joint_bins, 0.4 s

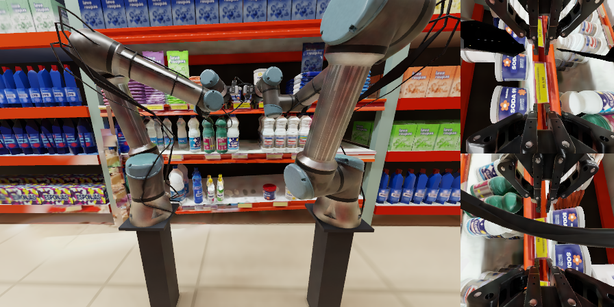R joints 110 -105 129 -188 -98 98, 468 -78 327, 94 19 -27, 29 -4 96, 16. L joints 23 -103 127 -179 -42 -111, 484 45 331, 92 -28 -28, -28 5 -96, 15. Camera -559 14 277, 97 4 -25, 4 -100 -2

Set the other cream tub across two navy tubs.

125 136 141 101 128 124 44 125 141 136 99 131 133 45
